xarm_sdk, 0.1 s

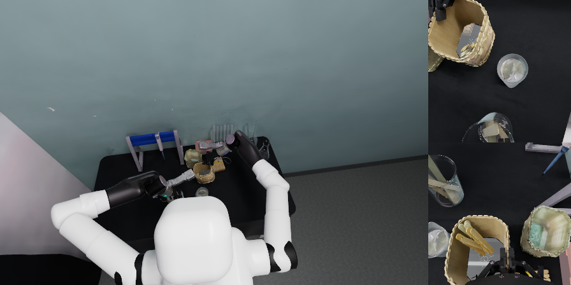R 563 -7 169, 1 69 -72, 99 8 9, 3. L 373 139 153, 22 -25 -94, -89 -44 -10, 2. Camera -111 -24 1213, 62 -4 -79, -8 -100 -1
right.set_servo_cartesian([562.6, -7.2, 168.6, 173.2, -43.1, 99.1])
right.set_gripper_position(41)
left.set_servo_cartesian([373.0, 139.4, 153.4, -174.2, -18.9, -65.9])
left.set_gripper_position(18)

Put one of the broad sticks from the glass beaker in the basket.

right.set_servo_cartesian([562.7, -7.3, 168.7, 173.2, -43.1, 99.0])
right.set_gripper_position(0)
left.set_servo_cartesian([380.7, 130.0, 195.4, -173.1, -19.0, -66.4])
left.set_gripper_position(0)
